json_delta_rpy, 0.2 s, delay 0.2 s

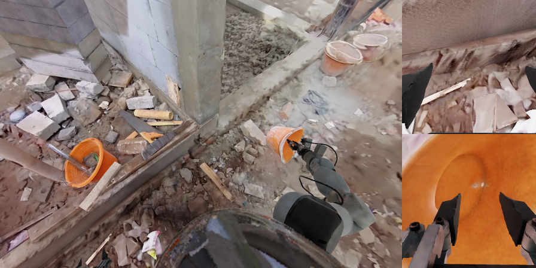R 179 -836 171, 69 -47 -55, -69 -64 -34, 40. L 418 341 280, 79 -20 -57, -25 -97 -1, 92. Camera 112 0 1235, 39 -36 -85, -67 -74 0

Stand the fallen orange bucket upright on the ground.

{"right": {"position": {"x": 21.4, "y": 6.2, "z": 10.4}, "rotation": {"roll": 1.9, "pitch": -2.1, "yaw": 0.5}, "grip": 0.17}}
